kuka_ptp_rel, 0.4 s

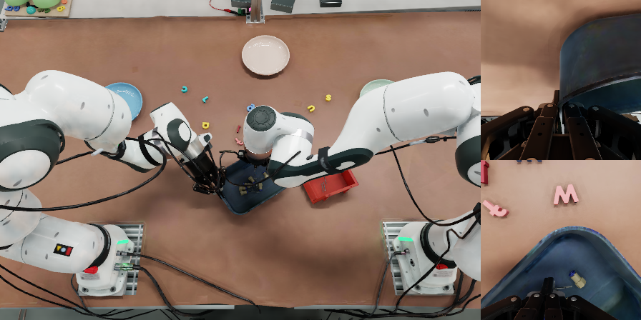R joints 38 29 26 -116 -20 140 90, 267 16 68, 1 0 -100, -23 -97 0, 1. L joints -14 17 -30 -145 -60 132 -17, 163 140 59, -60 -45 -66, 49 -86 14, 5. Camera -50 57 1034, 33 1 -94, -1 -100 -2

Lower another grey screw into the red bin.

R: PTP_REL {A1 -3.81, A2 -8.45, A3 3.28, A4 -6.07, A5 2.42, A6 -4.62, A7 -8.25}
R: GRIP(0.0)
L: GRIP(0.1)
